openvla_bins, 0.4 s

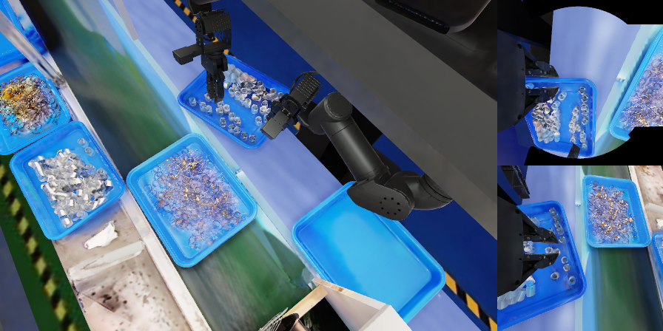R -120 -243 947, -6 65 75, -59 -63 50, 26. L 90 -145 928, -20 17 97, -77 -64 -5, 27. Camera 866, 0 -39 -92

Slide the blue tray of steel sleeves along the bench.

128 128 128 128 128 128 65 120 136 158 128 129 128 67
